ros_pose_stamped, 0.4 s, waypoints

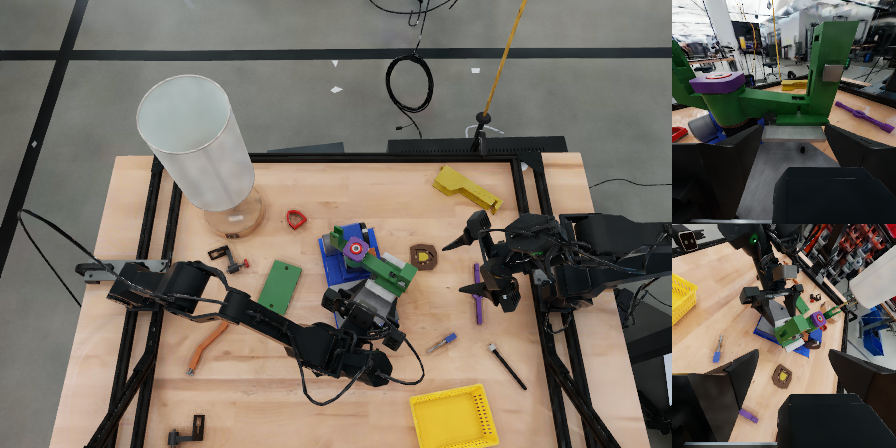R 5 -199 214, 2 75 -66, 77 41 49, 79. L -10 -61 92, 83 -50 -26, -52 -85 -3, 68. Camera -271 15 1049, 40 1 -92, 1 -100 -1
right_pose: {position: {x: 0.0046, y: -0.1985, z: 0.2136}, orientation: {x: -0.390, y: -0.824, z: -0.377, w: 0.167}}
right_gripper: {position: 0.0790}
left_pose: {position: {x: -0.0097, y: -0.0606, z: 0.0919}, orientation: {x: 0.763, y: -0.225, z: 0.587, w: 0.152}}
left_gripper: {position: 0.0676}

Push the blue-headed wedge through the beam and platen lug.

left_pose: {position: {x: -0.0120, y: -0.0636, z: 0.0939}, orientation: {x: 0.763, y: -0.224, z: 0.587, w: 0.154}}
left_gripper: {position: 0.0271}
